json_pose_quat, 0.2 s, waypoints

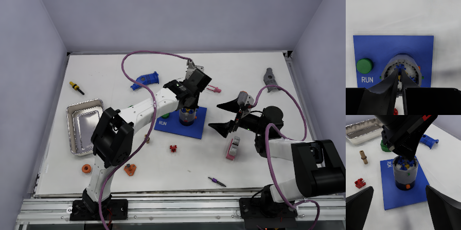R 307 -127 158, 43 90 -1, 90 -43 0, 85. L 386 -28 127, 63 -13 -76, -22 -98 -1, 6. Camera -155 47 969, 50 -1 -87, -1 -100 1
{"right": {"position": [0.307, -0.127, 0.158], "rotation": [0.374, -0.600, -0.378, -0.597], "gripper": 0.085}, "left": {"position": [0.386, -0.028, 0.127], "rotation": [0.034, 0.934, -0.104, 0.341], "gripper": 0.006}}

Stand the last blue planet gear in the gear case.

{"right": {"rotation": [0.374, -0.600, -0.379, -0.598], "gripper": 0.086}, "left": {"position": [0.387, -0.030, 0.130], "rotation": [0.043, 0.928, -0.107, 0.354], "gripper": 0.000}}
